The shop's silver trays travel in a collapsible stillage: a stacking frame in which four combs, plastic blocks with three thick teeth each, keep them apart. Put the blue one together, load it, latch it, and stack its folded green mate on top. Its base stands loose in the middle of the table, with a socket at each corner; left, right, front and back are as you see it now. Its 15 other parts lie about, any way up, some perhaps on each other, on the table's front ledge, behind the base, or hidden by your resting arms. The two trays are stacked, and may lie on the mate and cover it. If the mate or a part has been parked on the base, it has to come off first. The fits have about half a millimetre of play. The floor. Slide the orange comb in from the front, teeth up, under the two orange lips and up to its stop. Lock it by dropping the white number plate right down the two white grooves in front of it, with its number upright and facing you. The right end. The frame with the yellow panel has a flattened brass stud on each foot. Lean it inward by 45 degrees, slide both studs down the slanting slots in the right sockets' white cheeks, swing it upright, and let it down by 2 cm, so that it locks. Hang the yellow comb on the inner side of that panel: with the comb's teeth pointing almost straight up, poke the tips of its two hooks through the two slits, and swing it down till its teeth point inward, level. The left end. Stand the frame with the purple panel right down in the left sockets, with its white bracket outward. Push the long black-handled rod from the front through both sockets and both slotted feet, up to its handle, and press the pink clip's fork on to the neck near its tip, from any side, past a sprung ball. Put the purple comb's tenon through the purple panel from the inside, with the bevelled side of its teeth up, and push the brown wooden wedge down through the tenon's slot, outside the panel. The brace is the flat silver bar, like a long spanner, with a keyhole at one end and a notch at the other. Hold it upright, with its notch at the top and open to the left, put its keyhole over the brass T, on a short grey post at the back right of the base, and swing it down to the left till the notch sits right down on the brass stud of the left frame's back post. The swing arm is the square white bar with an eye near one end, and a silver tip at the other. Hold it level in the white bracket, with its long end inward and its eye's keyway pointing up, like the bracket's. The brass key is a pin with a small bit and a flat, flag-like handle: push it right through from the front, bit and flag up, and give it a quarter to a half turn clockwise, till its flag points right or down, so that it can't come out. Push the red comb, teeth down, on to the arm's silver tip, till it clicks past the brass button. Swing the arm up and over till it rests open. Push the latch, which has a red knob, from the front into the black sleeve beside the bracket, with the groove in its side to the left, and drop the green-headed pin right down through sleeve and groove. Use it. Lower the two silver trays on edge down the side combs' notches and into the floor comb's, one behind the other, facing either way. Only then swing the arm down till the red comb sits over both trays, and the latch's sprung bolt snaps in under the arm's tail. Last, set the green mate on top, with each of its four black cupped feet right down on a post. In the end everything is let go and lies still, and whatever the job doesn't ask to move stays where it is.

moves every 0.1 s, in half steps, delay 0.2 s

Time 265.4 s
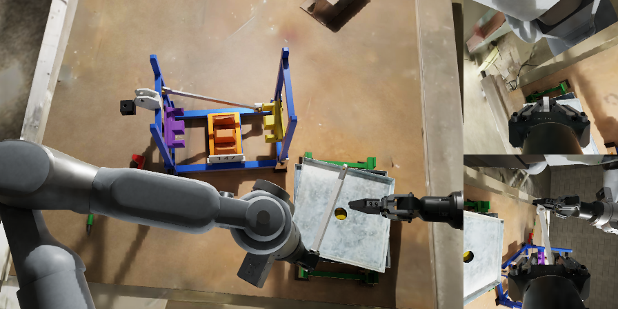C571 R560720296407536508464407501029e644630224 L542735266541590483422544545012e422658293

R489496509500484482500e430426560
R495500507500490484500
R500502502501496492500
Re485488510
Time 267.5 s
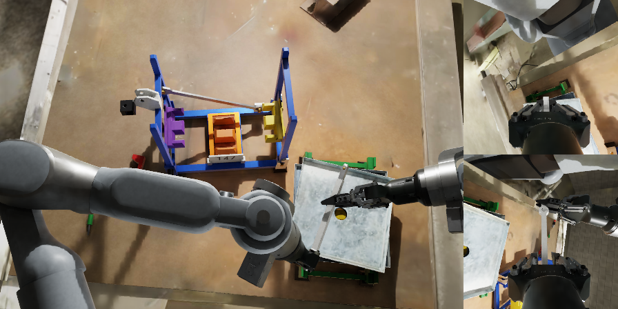C571 R549723297415552496448415494029e618608249 L542735266541590483422544545012e422658293

R489512493
R493506495
R498504498
hold
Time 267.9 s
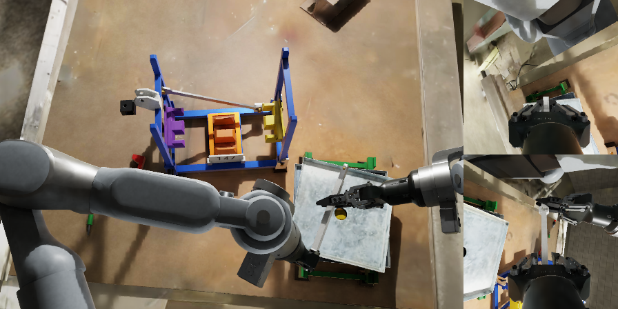C571 R547724297415552495449415493029e614607252 L542735266541590483422544545012e422658293

hold
R500502500500500500472
R500502500500500500472
R500502500500500500483
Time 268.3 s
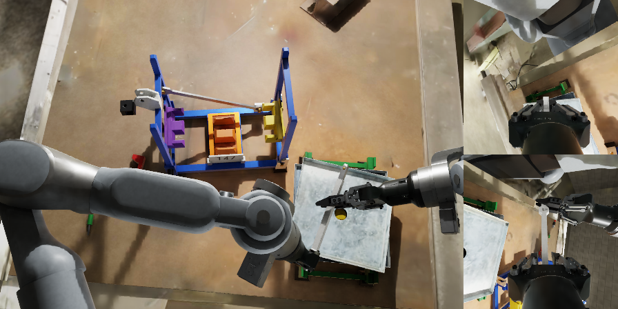C571 R547725297415552495449414494023e614607252 L542735266541590483422544545012e422658293

R500500500500500500489
R500500500500500500489
R500500500500500500489
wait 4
L500500500500500500514
L500500500500500500514
L500500500500500500512
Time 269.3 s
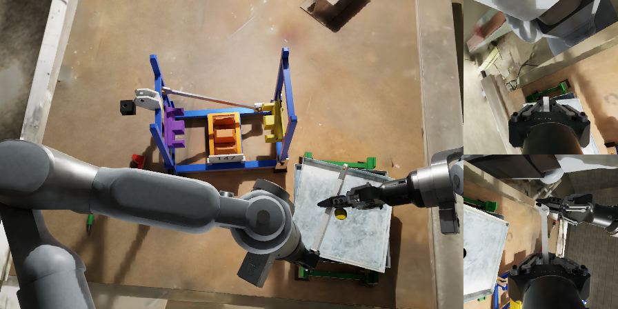C571 R547725297415552495449414494012e614607252 L542735266541590483422544545012e422658293

hold
hold
hold
hold
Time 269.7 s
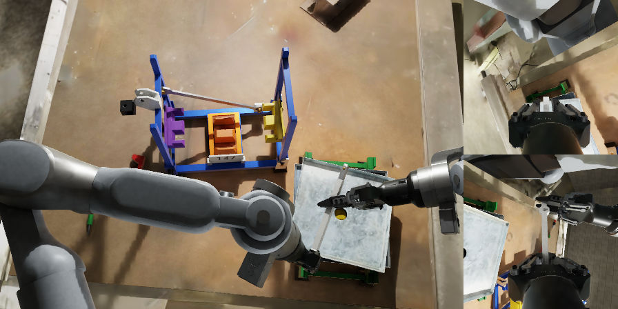C571 R547725297415552495449414494012e614607252 L542735266541589483422544545025e421658293

L492484503
L485468506
L477448513
L471440513
L477450513
L483468508
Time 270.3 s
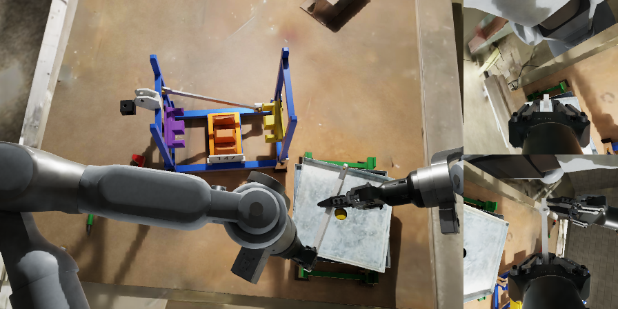C571 R547725297415552495449414494012e614607252 L538727267541589482422544545025e418654291

L490486501
L496496500
hold
hold
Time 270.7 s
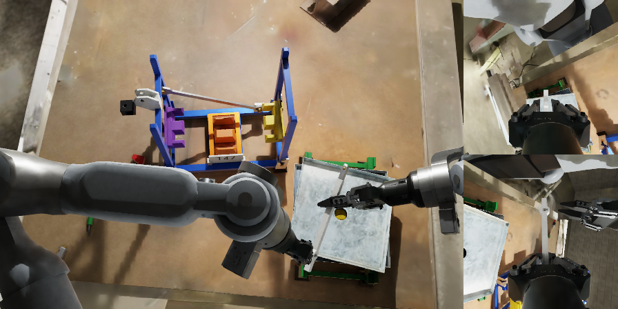C571 R547725297415552495449414494012e614607252 L536721269542589483422544545025e414651288

L481504508500492498500
L464506518502486496500
L439512529501478494500
Re483494510 L422518535501472490500
R496498502e479492510 L423518533501470490500
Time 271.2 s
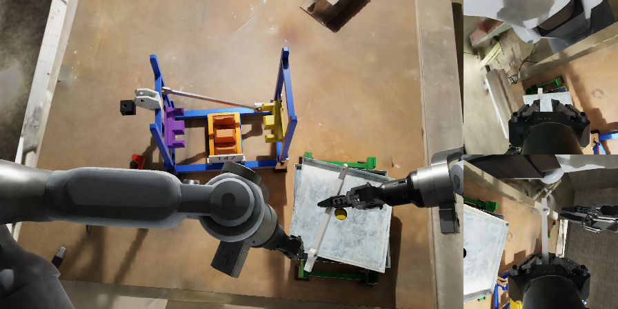C571 R547725297415552495449414494012e613607252 L531722272545589487420546540025e406653283

R496500504500502500490 L432516524499474492500
R477486525503512506490 L436514523499476492500
R456476541505520509490 L433516528501476492500
R436464554506524513490 L419518533501472492500
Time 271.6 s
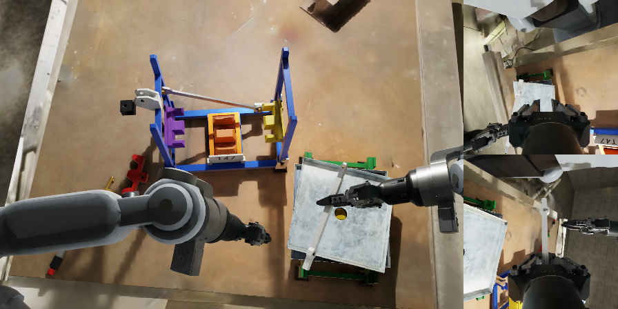C571 R545724299414551498449414495012e611606253 L516724280552585498417551523025e387658265

R425458563506528515490 L408520541501466490500
R417454568508532515490 L399522548501462488500
R411454569508532517490 L395522546500460486500
R409454567506532517490 L391522549500458486500
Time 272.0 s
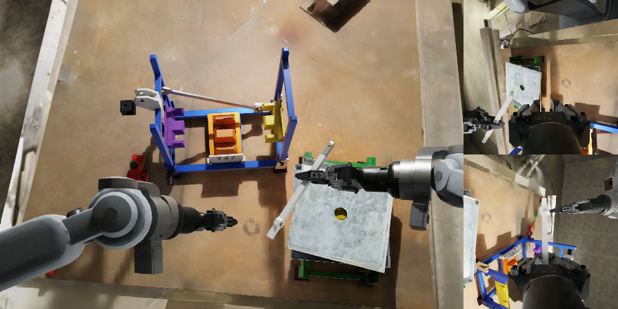C571 R533716312411542519458409500012e609605254 L498728289558581513418557506025e374661240

R409458567506532517490 L391524551501460488500
R407458565508530517490e493524529 L389524553501460488500
R405462565508530517490e492536539 L390524555500458486500
R409462565508530519490 L391524553501458488500
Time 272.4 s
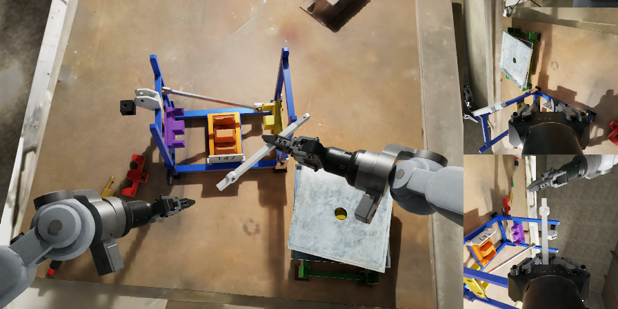C571 R515706329415528544470405504012e605606258 L476731300559574531426566484025e369661212

R408470559506528517490 L393524551501460488500
R418480554506526515490 L405522545501466490500
R424488553508524515490e475570559 L410522543501468492500
R433504550506522513490e477584561 L422518537501472492500
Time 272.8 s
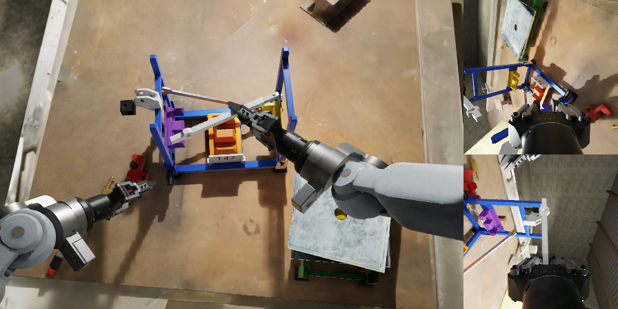C571 R500700343424517563482402505012e602612266 L458734309556568547439572468025e370660198

R439512547504520514490 L427518533501474492500
R443514547505520511490 L456512519500484496500
R445518547505520511490 L482508504
R456514535503516510490 L496502500
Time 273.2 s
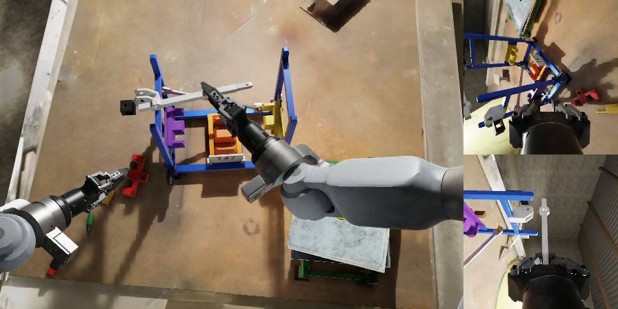C571 R486700355437506577493400502012e594629279 L441738318549564559452576457025e371659193

R467510526503510506490
R483502514502504502490
R494502505e500514504
Re504510502
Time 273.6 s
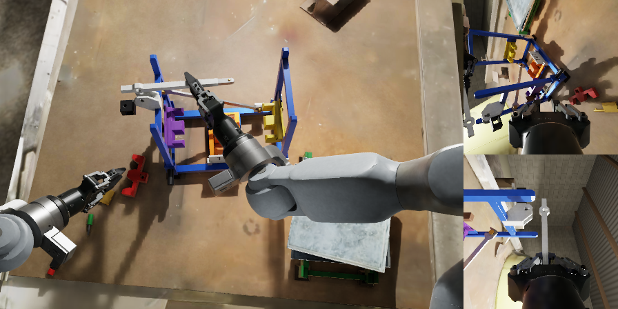C571 R479702361444501583499400500012e586639285 L440738318549564559453576456025e371659193

hold
hold
hold
R502506502
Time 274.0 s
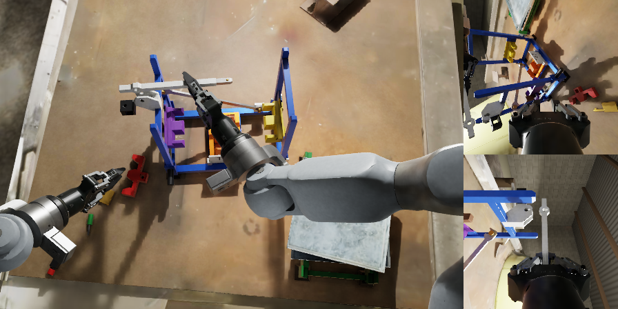C571 R478702361444500583499400500012e586641285 L440738318548564559453576456025e371659193

R502512502
R504514502
R504516502500502500490
R502514500
R500508498
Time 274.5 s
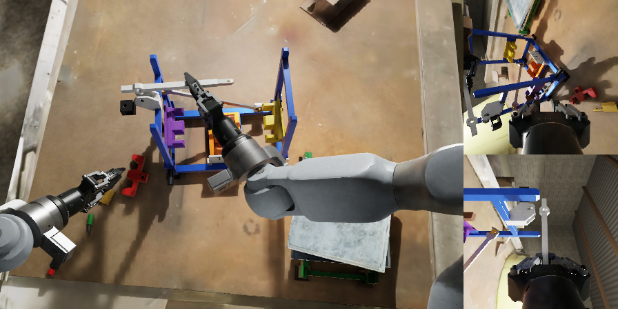C571 R478704362445501583499400500012e586642286 L440738318548564559453576456025e371659193

hold
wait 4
R498502500498498500490
hold
R500506502
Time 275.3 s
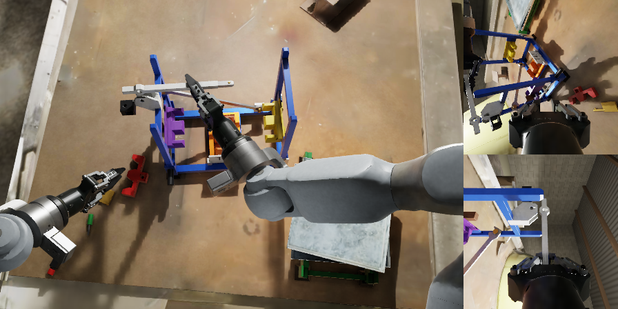C571 R478706362445501584499400500012e586643286 L440738318548564559453576456025e371659193

R500514502
R500520500
R500522498
R500518500
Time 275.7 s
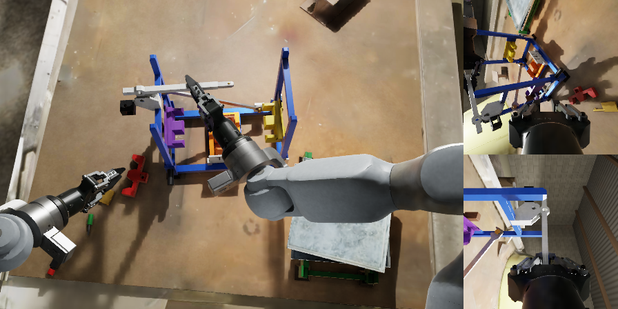C571 R478707362445501583499400501012e585644286 L440738318548564559453576456025e371659193

R498516500
R498512500
R500512500e506520501
R500514500e506522501
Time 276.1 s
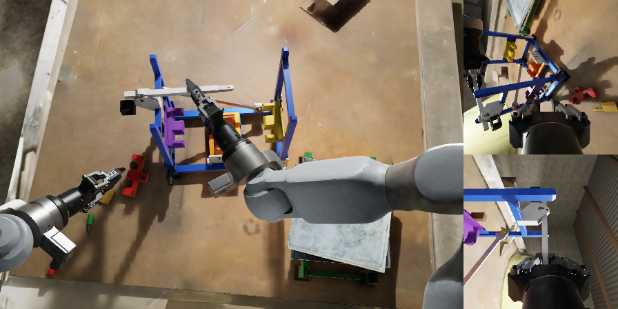C571 R478711362445501583499400501012e585647287 L440738318548564559453576456025e371659193

R502516500
R502514500
R502510500
R502508500
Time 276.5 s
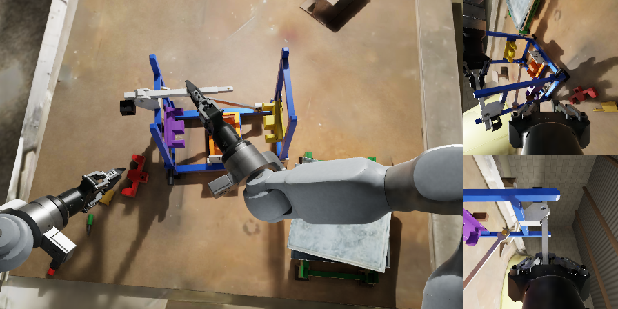C571 R478712362444500583500400500012e585650287 L440738318548564559453576456025e371659193

R502508500
R502508500
R502508500
R502508500
R502508500
R502508500
R502506500
R502506500
R500506500
R500506500
R502504500
R502504500
R500504500
hold
R502504500
R502504500
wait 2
R502506500
R502508502498502498490
R502508502
R502506500
R502506500
R500506500
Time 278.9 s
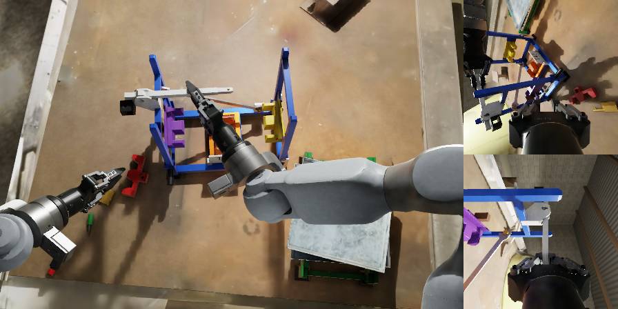C571 R478713362445501583499400501012e585650287 L440738318548564559453576456025e371659193

R500504502
R502504502
R502504502
R500504500
R500504500
R502504502
R502504502
R500504500
R500504500
R502504502
R502504502
R502504500500502500508
R502504500
hold
R500496500500502500508
R498496500
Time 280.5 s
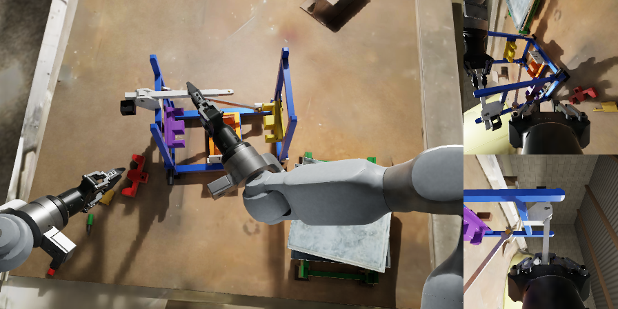C571 R479714362446502584499400501013e585651287 L440738318548564559453576456025e371659193

R498494500
R498494500
R498494500
R498494500
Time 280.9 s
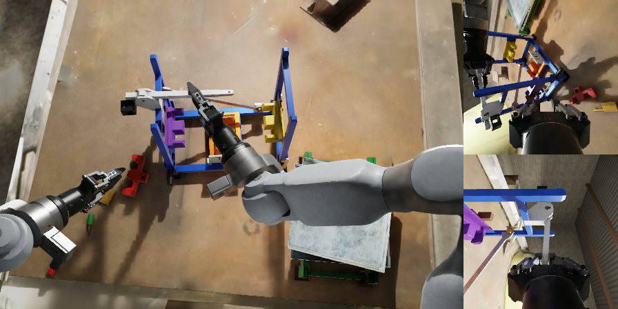C571 R479714362446502584498400502014e585651287 L440738318548564559453576456025e371659193

R498494500
R498494500
R498494500
R498494500
R498496500
R498496500
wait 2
R500498500502500500490
hold
R500500500500500500488
R500502500500500500489
R500502500500500500489
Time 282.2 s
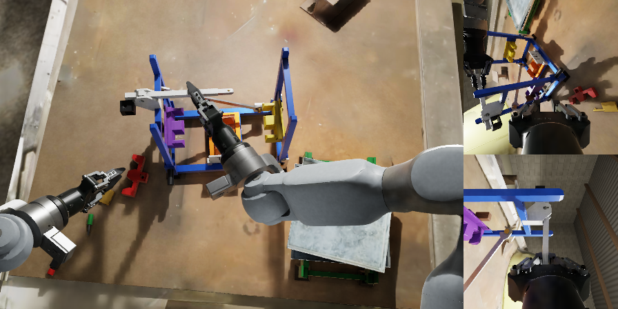C571 R478713362446501584499400501012e585650287 L440738318548564559453576456025e371659193

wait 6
R500502500498500496490
R498502500497500492490
R498502500499500494490
R500504498
R500504498
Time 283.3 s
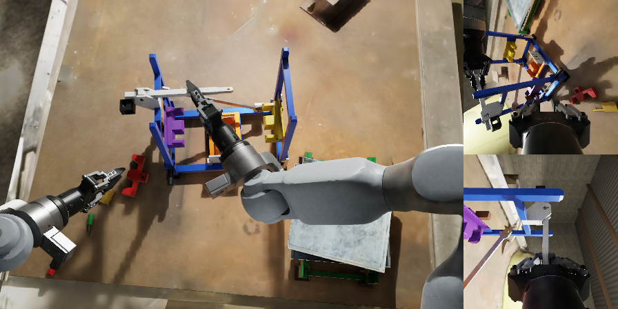C571 R478713362447503584497400501012e585649287 L440738318548564559453576456025e371659193

R500504498
R500504498
R500504498
R500504498
R502504498
R502504498
R500504498
R500504498
R500504498
R500504498
R500504498
R500504498
R500504498 L496508498502506504527
R500504498 L492514497503510510527
R500504498 L483530492504516520519
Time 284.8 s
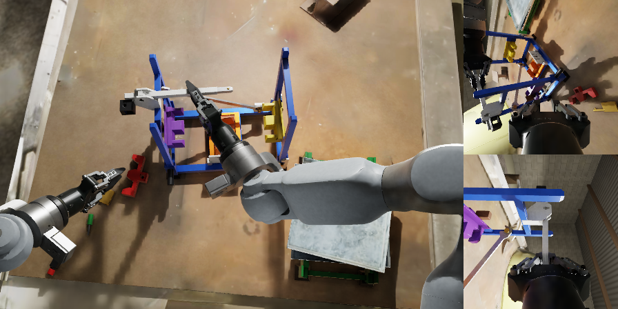C571 R478713362447503584496400501012e584649287 L440738318548564559452576457029e371659193

R500504498 L477540489505524528505
R502504498 L468552486506530534500
R500504498 L464558488508532537500
R500504498 L464562486509534539500
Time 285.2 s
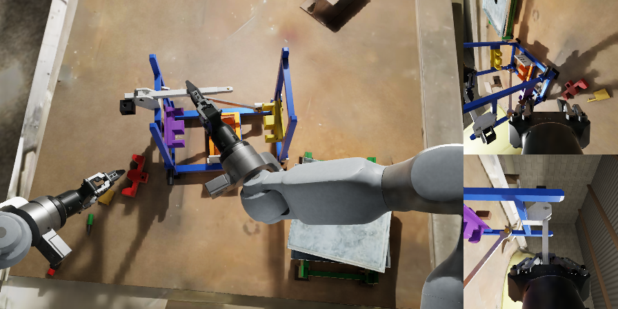C571 R478713362447503584496400501012e584649287 L437743317546569556437570466051e371659195

R500504498 L464562484509536539500
R500504498 L462560484507534540500
R500504498 L462562482507534540500
R500504498 L466560484509534539500
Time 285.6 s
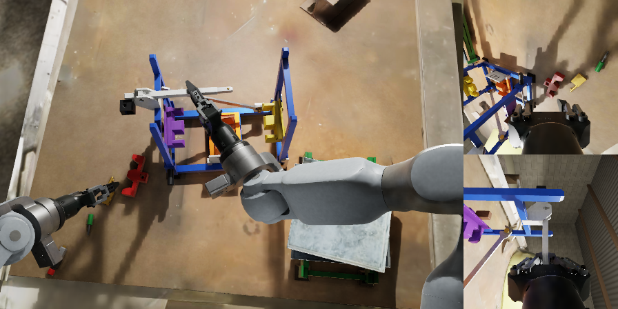C571 R478713362447503584496400501012e584649287 L427757315536578550411545494051e370658199

R500504498 L464560484509534539500
R500504498 L470552485506530534500
R502504498 L472548487505526530500
R500504498 L479540488505522524500
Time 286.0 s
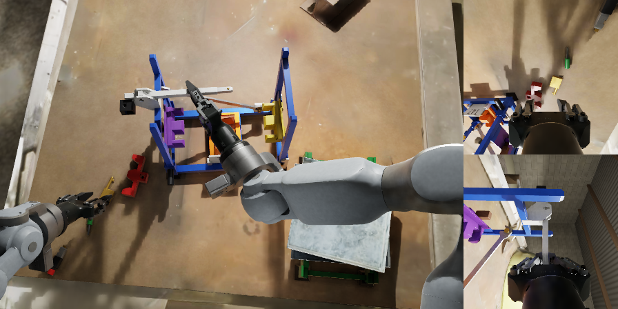C571 R478713362447503584496400501012e584649287 L420768312524584548403517520051e370657204

R500504498 L482534488502518520500
R500504498 L487522493502512514500
R500504498 L491516495501508510500
R500504498 L496508496500504504500
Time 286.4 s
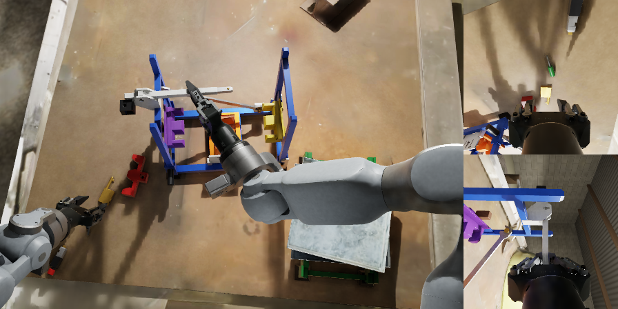C571 R478713362447503584496400501012e584649287 L415776311517586548406499535051e369657207

R500504498 L500504496
R500504498
R500504498
R500504498
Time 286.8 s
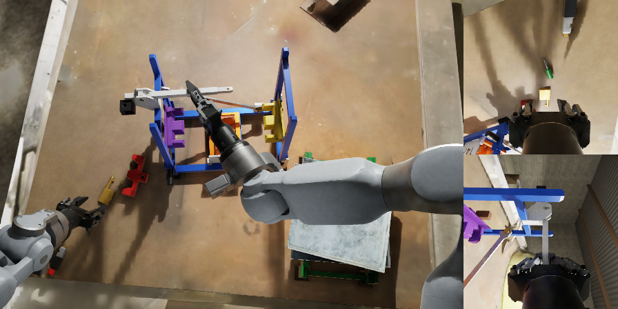C571 R478713362447503584496400501012e584649287 L415777310516586548407496537051e369657209

R500504498
R500504498
R500504498
R500504498
R500504498
R500504498
R500504498
R500504498
R500504498 L503518508
R500504498 L506532513
R500504498 L507536511
R500504498 L503528510
R500504498 L503514506
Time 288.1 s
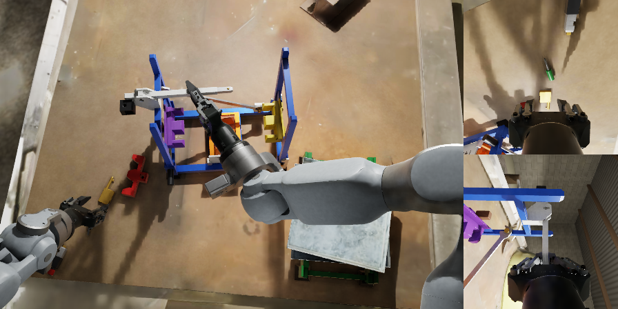C571 R478713362447503584496400501012e584649287 L415781312516586548407497537051e369658212

R500504498 L501510508
R502504498 L503514508
R500504498 L503514508
R500504498 L503514508
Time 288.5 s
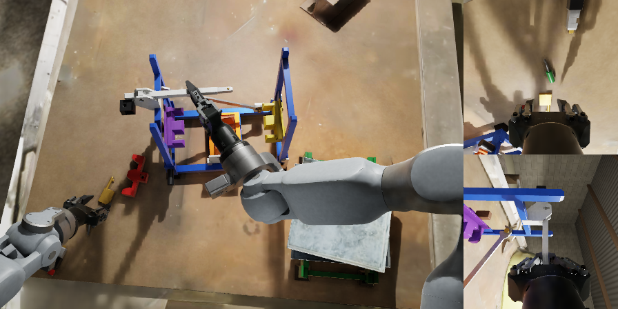C571 R478713362447503584496400501012e584649287 L416784313516586548407497537051e369659217

R500504498 L503512510
R500504498 L505514507
R500504498 L503510506
R500504498 L502504502
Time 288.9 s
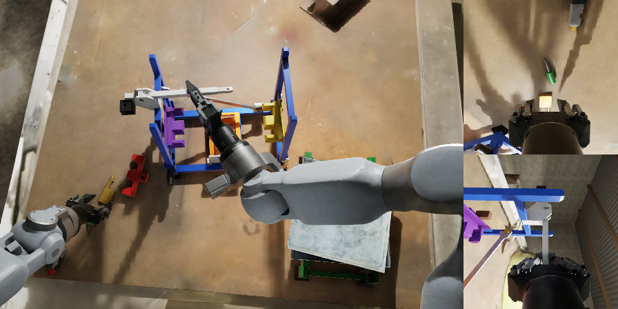C571 R478713362447503584496400501012e584649287 L416787315516586548407497537051e369660220

R500504498
R500504498
R500504498
R500504498
R500504498
R500504498
R500504498
R500504498
R500504498
R500504498
R500504498
R502504498
R500504498 L500500500500500502460
R500504498 L500500500500500502460
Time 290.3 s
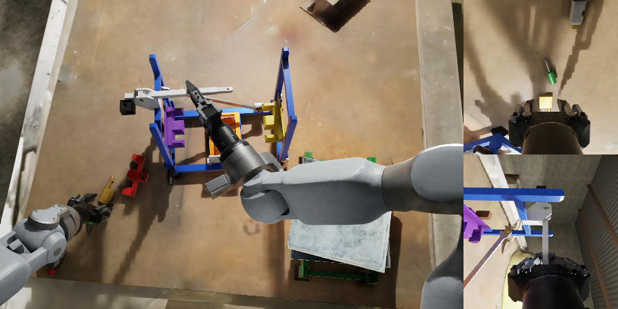C571 R478713362447503584496400501012e584649287 L416788315516586548407497537051e369660221

R500504498 L502502500500500500460
R500504498 L500502500500500500471
R500504498 L500502498500500500471
R500504498 L498502498500500500471
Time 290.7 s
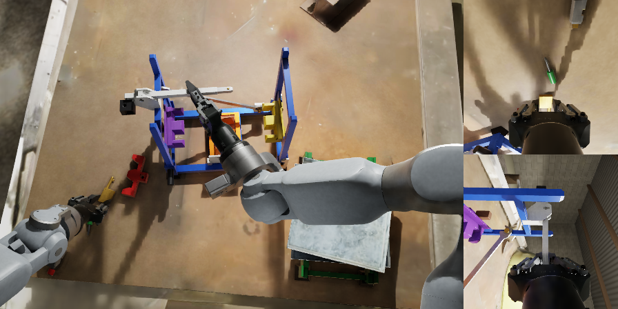C571 R478713362447503584496400501012e584649287 L417788315515586548407496537030e369660221

R502504498
R500504498
R500504498
R500504498
R500504498
R500504498
R502504498
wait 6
L498484498
L498468498
L509448509500500496490
L522434520501500490490
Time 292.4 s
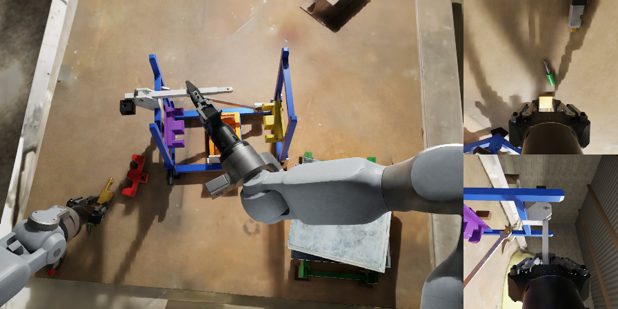C571 R478713362446503584496400501012e584649287 L415787314515587547407496537030e369660220

L531440527498498480490
L540450530493496473490
L542446535492494465490
L546440535493492457490
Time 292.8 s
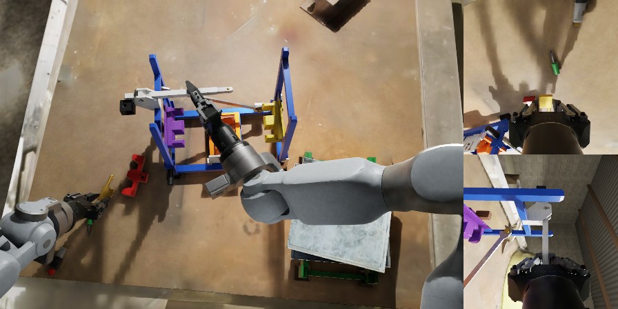C571 R478713362446503584496400501012e584649287 L420778314523587543407507536030e369659215

L549434537492490451490
L551428536492488447490
L551422536496488444490
L550422532496488444490
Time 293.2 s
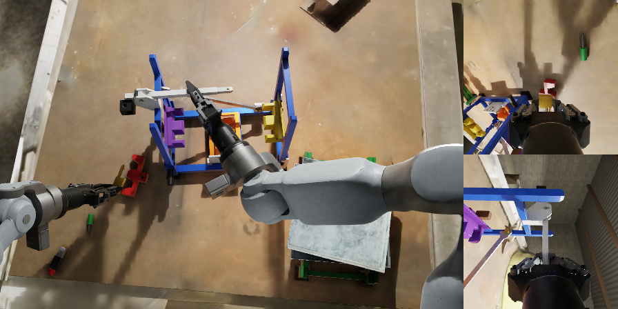C571 R478713362446503584496400501012e584649287 L430767319550578538413542527030e369660215

L549420527494488444490
L551414520493490442490
L548416515494490446490
L545420509494492452490
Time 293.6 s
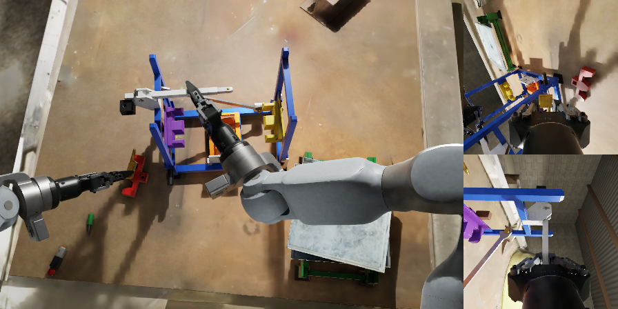C571 R478713362446503584496400501012e584649287 L442751323575553540437576517030e369660217

L543416507495492456490
L537412508493490459490
L536400512493488459490
L534392518493488460490
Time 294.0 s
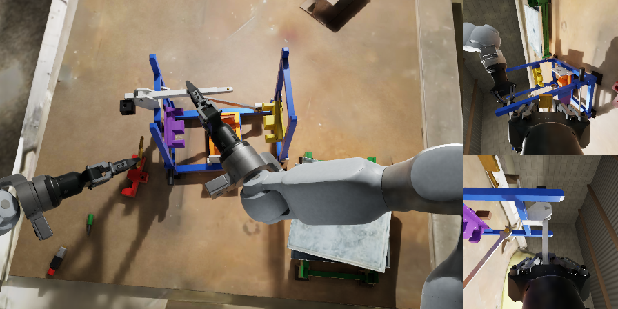C571 R478713362446503584496400501012e584649287 L450735325586527544466594508030e369660218

L527406525496488466490
L521422528497488472490
L514446520498490482490
L512458515501494488490
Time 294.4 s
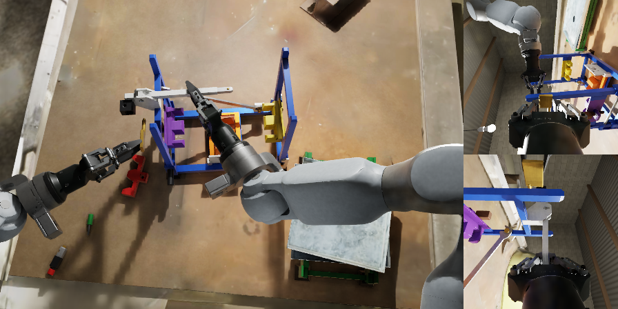C571 R478713362446503584496400501012e584649287 L454717329585507552492600499030e369660216

L507472509503498494490
L507482505
L507486505
L507486505
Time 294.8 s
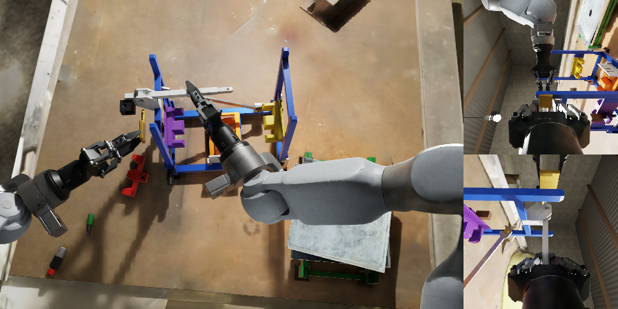C571 R478713362446503584496400501012e584649287 L455713331583502556499600497030e369660216

L504486504
L504486504
L504486504
L504486504
L504486504
L504490504
L502494502
hold
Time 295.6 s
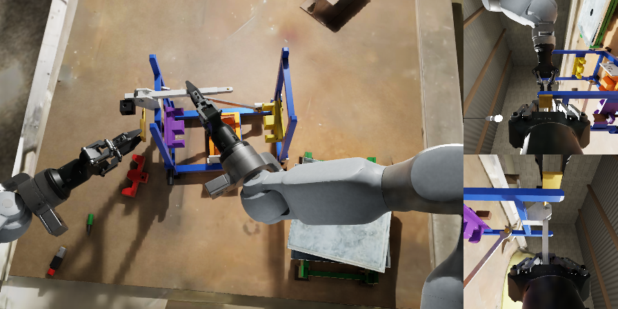C571 R478713362446503584496400501012e584649287 L456711331583501555500600499030e369660216

hold
hold
hold
hold
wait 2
